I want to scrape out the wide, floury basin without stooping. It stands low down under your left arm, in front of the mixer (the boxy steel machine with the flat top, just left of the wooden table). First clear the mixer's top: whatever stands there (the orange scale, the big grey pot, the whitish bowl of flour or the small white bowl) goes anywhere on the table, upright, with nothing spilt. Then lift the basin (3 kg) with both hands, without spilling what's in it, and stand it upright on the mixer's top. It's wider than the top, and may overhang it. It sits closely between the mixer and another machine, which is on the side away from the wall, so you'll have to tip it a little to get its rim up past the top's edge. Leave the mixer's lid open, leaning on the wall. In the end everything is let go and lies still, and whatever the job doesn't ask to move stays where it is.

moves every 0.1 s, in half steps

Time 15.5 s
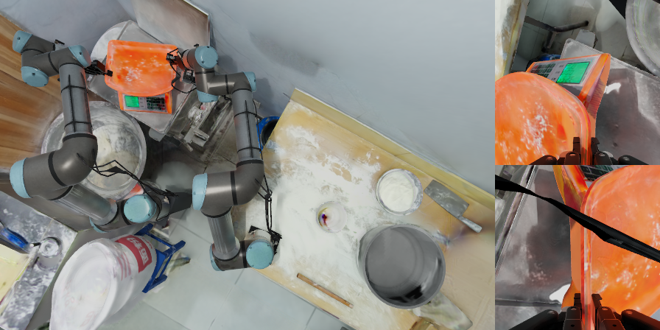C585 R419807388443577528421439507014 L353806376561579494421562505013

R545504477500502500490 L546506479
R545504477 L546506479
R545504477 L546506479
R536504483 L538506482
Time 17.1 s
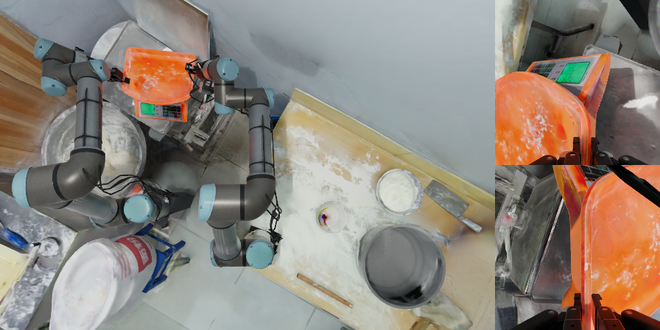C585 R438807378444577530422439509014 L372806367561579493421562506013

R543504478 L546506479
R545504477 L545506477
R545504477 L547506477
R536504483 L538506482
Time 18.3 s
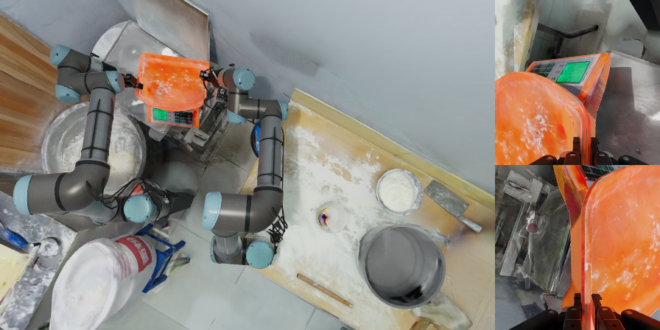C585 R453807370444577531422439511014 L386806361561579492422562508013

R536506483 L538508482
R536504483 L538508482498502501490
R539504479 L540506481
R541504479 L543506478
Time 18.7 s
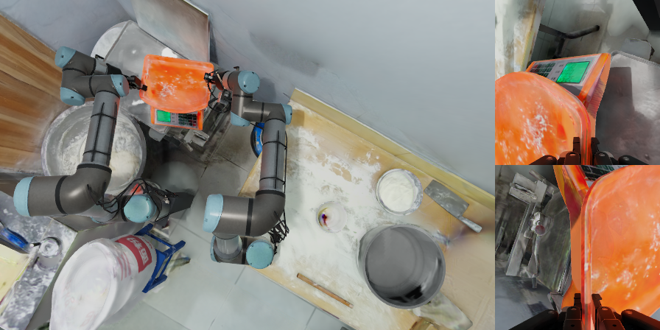C585 R457807368445577532422439511014 L390806359561579491422561509013

R542504476501502502490 L545506477498504501490
R542504476 L545506477
R544504475 L545506477
R534504483 L536508483
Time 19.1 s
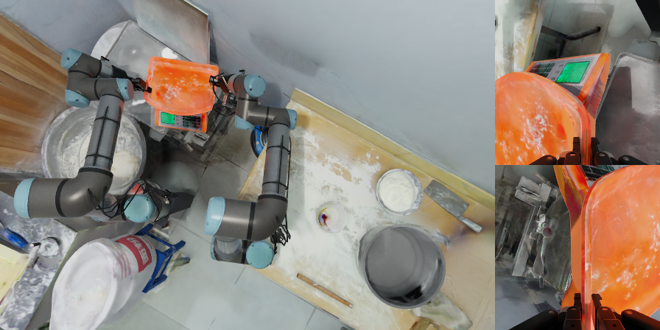C585 R462807365445577532422439512014 L395806357561579491422561510013

R534504483 L538508482
R536504483 L537508480
R537504480498502501490 L541508479
R541504479 L543506478499502498490
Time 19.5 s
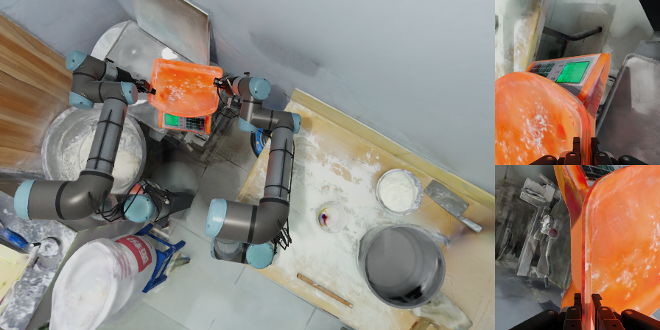C585 R467807363445577533422439512014 L400806355561579491422561510013

R542504476 L545506477
R542504476 L545506477
R544504475 L547506477
R534504481 L536506483
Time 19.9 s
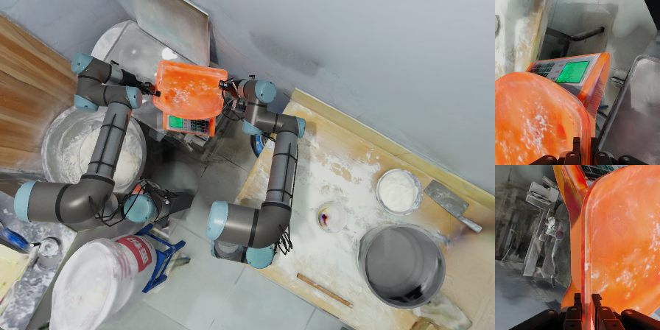C585 R472807360445577533422439513014 L405806353561579490422562511013

R534504481500502500490 L536506483
R536504481 L538506482498502501490
R537504480 L539506479
R541504479 L543506478
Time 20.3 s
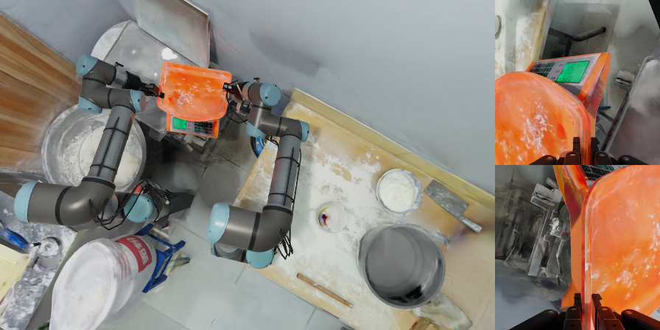C585 R477807358446577534422439513014 L409806351561579490422562511013

R542506476 L545508477
R542506476 L545508477498504501490
R544506475500502500490 L547508477
R534504481 L536508481
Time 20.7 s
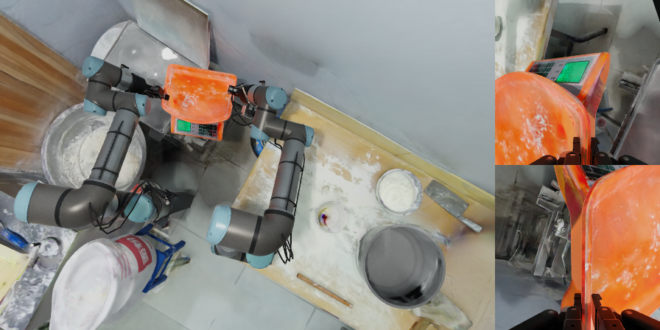C585 R482807355446577534422439514014 L414806348561579490422561512013

R534504481 L536508481
R534504481 L537508480
R537504480 L541508479
R541504479 L543508478
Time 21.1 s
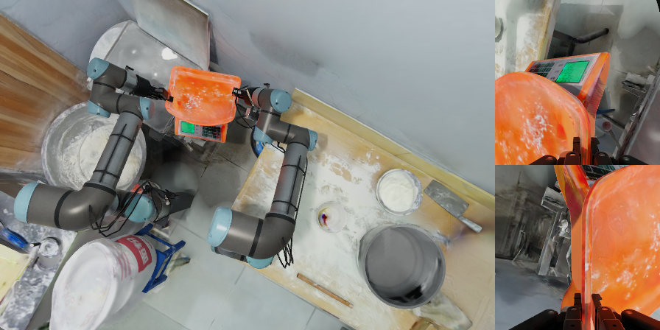C585 R486807353446577534422439514014 L419806346561579489422561512013

R540504477501502502490 L545508477
R542504476 L545508477498502501490
R542504476 L545508477
R532504482 L536508481
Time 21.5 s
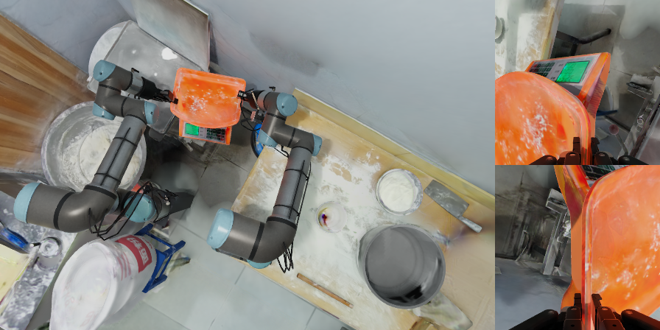C585 R491807350446577535422439515014 L424806344560579489422561513013

R532506482 L536508481
R534506481 L536508481498502501490
R537506480 L539508479
R539506477498502501490 L543508478499504498490
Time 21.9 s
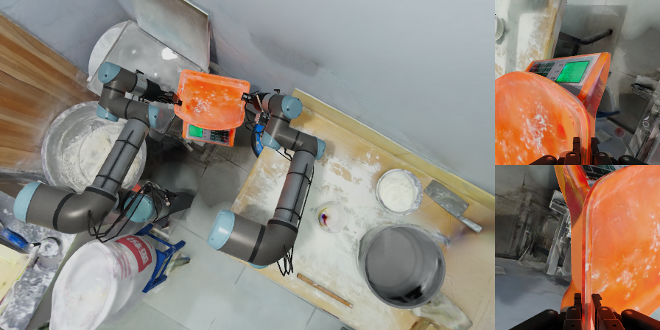C585 R495807348446577535422439515014 L427806343560579489422561513013

R540506477 L545508477
R542506476 L545510477
R542506476 L546508475
R534506481 L537508480
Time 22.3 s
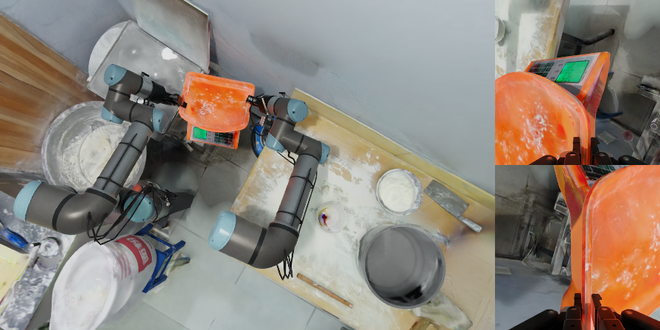C585 R501807345447577535422439516014 L433807340561579488423562514013

R534506481 L537508480
R534506481501502502490 L537508480
R537506478 L539508479498502501490
R539506477 L541508479
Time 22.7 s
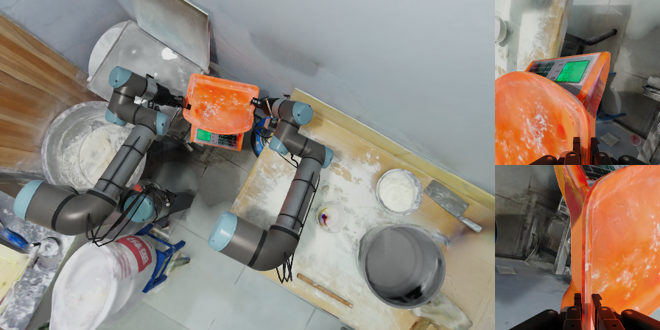C585 R505807343447577536422439516014 L437807338561578488423562514013

R540506477 L543510478
R540506477 L544510475
R542508476 L544510475498502501490
R532506482 L536510481
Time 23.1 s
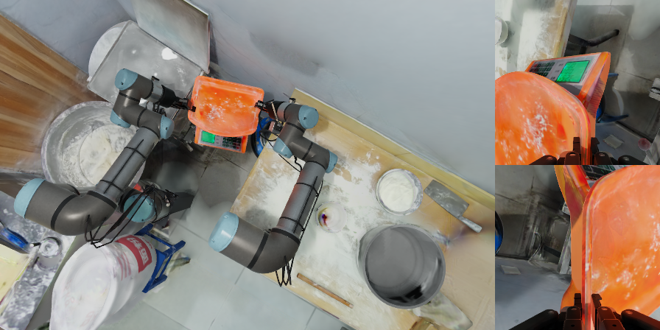C585 R510808340447577536422439516014 L442807336561579488423562515013

R532506482 L536510481
R534506481501502502490 L536510481
R537508480 L539510479498502501490
R539508477 L541510479
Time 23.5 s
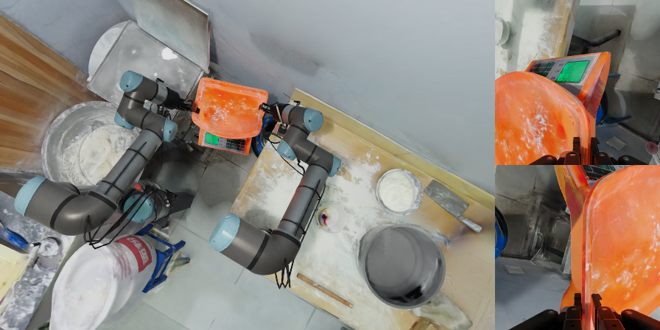C585 R514808338447577537423439516014 L446808334561579487423562515013

R540508477 L543510478498504501490
R540508477 L544512475
R542508476498502501490 L544512475
R532506482 L536510481
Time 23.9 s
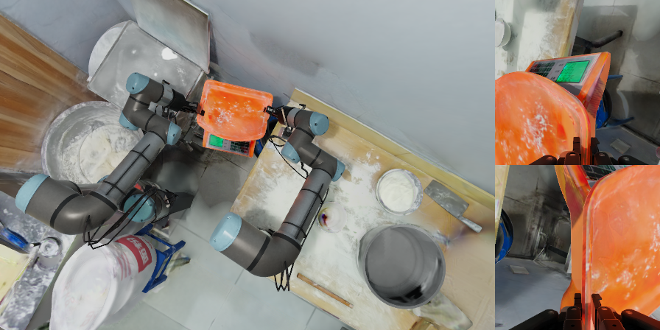C585 R520809335447577537423439517014 L452808332560579486423562516013

R534506481 L536510481
R534508481 L537510480
R537508480 L539512479
R539510477 L543512478500502500490
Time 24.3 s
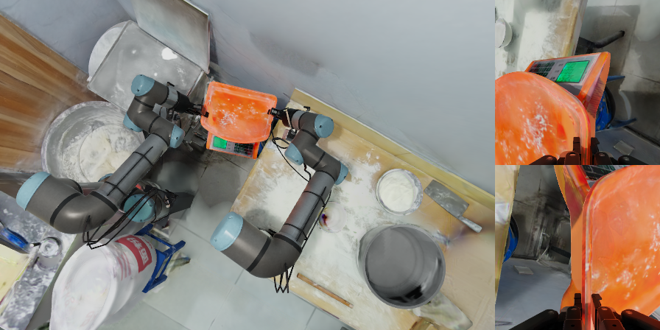C585 R523809333448577537423439518014 L455808330560579486423562516013

R540510477501502502490 L543512478
R540510477 L545512477
R542510476 L544512475499502503490
R532508482 L536512481
